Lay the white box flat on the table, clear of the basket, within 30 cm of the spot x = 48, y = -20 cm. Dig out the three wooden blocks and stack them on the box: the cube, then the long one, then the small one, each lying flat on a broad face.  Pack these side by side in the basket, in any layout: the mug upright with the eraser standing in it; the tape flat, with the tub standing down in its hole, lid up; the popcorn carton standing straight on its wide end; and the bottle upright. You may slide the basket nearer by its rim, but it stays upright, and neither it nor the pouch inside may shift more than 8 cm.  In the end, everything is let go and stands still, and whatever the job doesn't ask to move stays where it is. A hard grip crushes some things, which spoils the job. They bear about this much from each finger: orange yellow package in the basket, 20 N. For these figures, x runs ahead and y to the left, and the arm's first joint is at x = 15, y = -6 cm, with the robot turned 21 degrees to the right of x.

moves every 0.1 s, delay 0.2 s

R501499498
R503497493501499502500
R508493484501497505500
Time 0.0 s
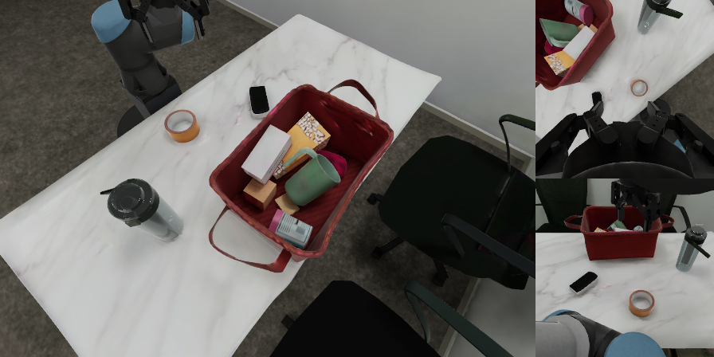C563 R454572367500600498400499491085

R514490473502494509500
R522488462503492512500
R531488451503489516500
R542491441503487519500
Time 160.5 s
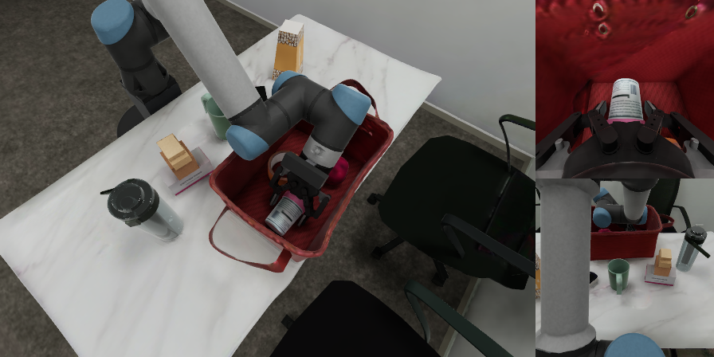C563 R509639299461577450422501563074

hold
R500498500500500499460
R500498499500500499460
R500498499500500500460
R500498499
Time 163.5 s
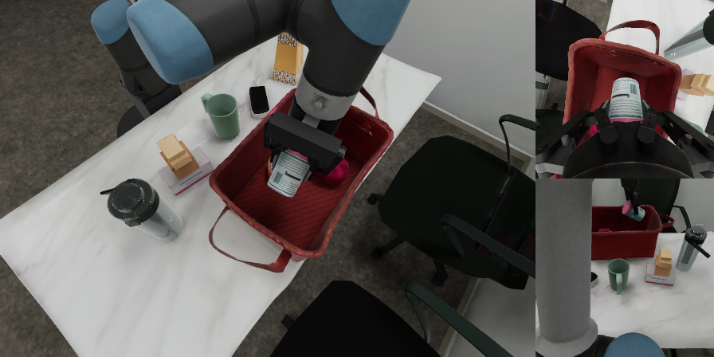C563 R509594311486599499409488539057

R501440530531489490490
R501454523523491492490
R500470516516494495490
R500485509509497497490
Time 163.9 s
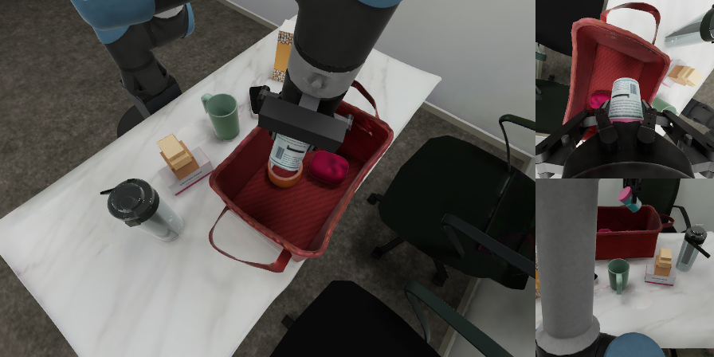C563 R509579318493598521405487528057

R500495504505498499490
hold
R501503500
R501504500
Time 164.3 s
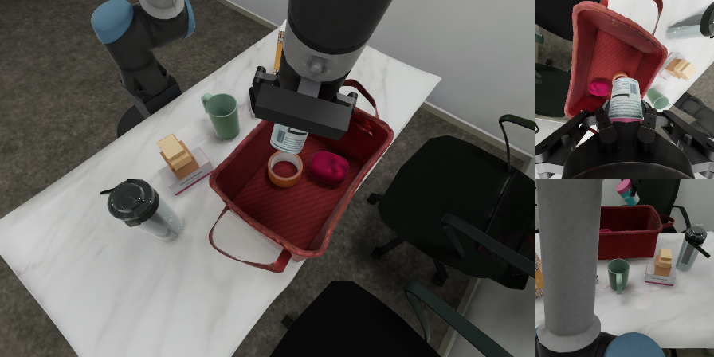C563 R509576319495596526404488525057

R501504499
R501503500
hold
hold
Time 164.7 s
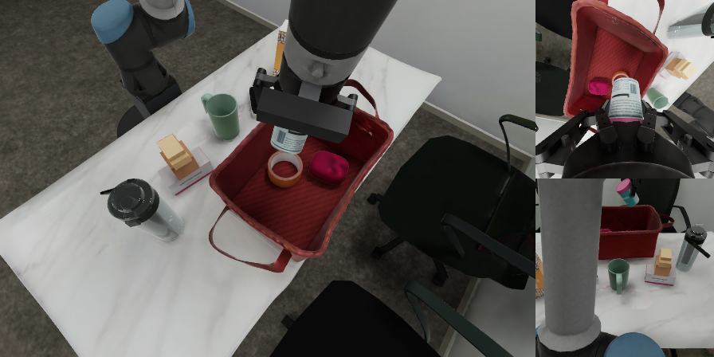C563 R509577319494596527404487524057

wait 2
R500511502503498499490
R501540509513493498490
R501577519526487495490
R500610530539483491490
R498628539546482486490
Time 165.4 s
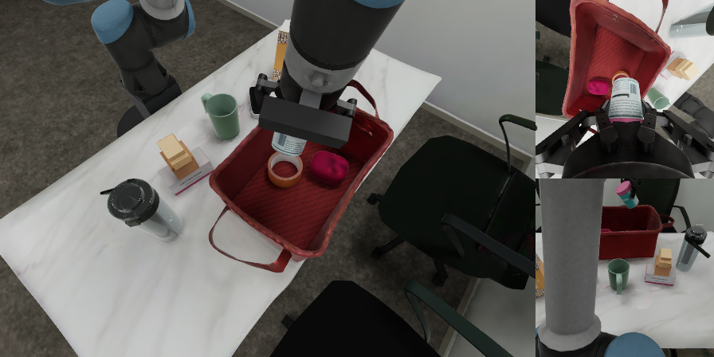C563 R510582320494595532403487521057

R497603534538486488490
R496593535536489486490
R496570529528493488490
R497549521520496492490
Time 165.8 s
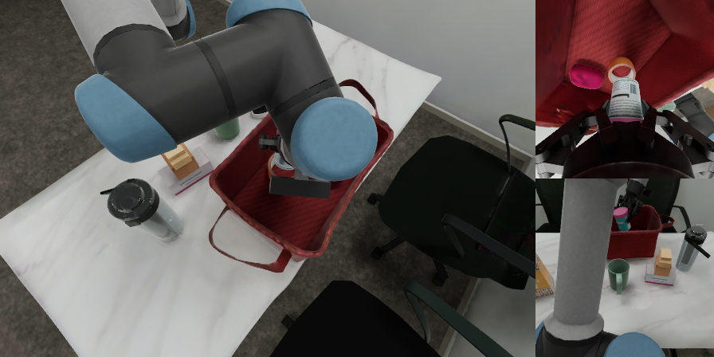C563 R510609328496579561400493503057

R498530514513498495490
R498517508507499497490
R498508504504500499490
R498504502
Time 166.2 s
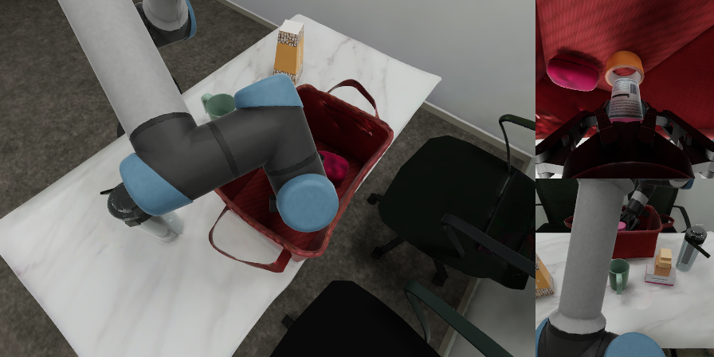C563 R509621333499569572400499499057

R499502501
hold
hold
hold
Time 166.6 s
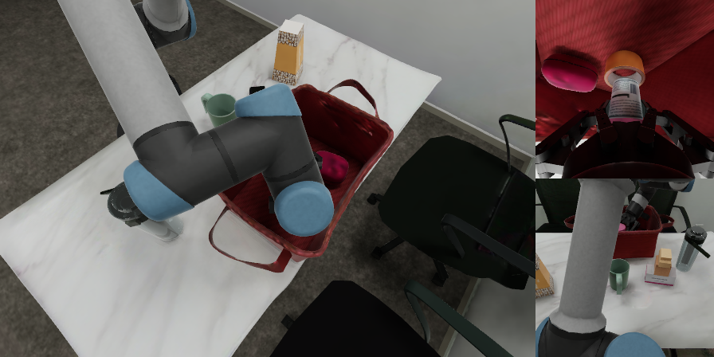C563 R509622333499568574400500499057

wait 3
R501511499
R501531499
R502542499
R501538499
R501527500
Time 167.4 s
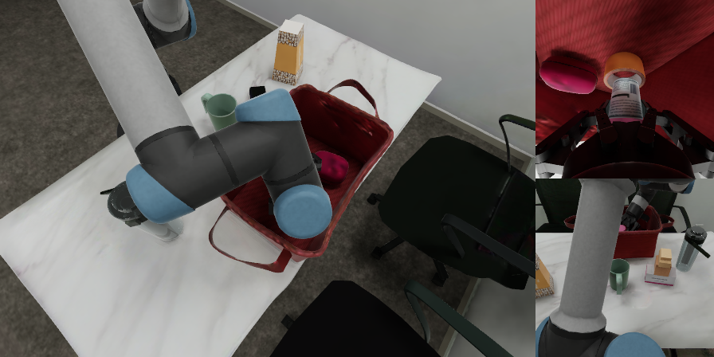C563 R509625333499567574400500499057

R501516500
R500508500
R500504500
R500502500
